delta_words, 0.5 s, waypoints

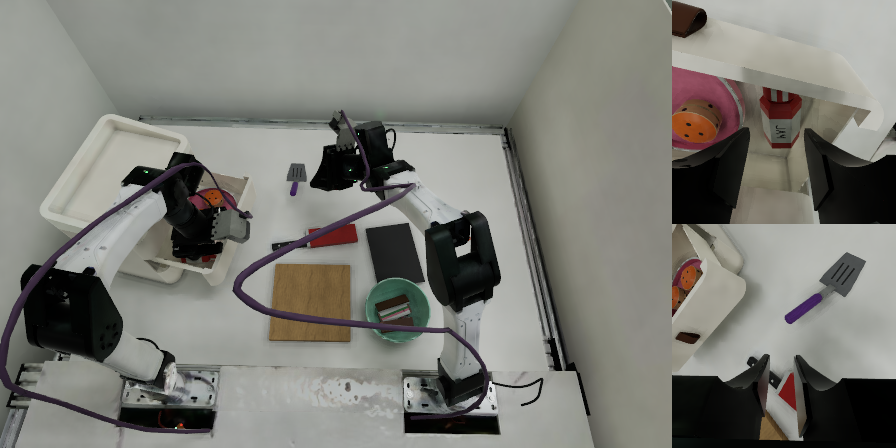R -26 807 549, -74 53 42, 67 49 56, 21. L -295 823 381, 18 98 1, 3 0 -100, 52. Camera 963, 2 88 47, 100 -2 0

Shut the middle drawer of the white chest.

R right 0 tipaway 0 close 1 L left 2 up 52 away 1 tipaway 0 close 1
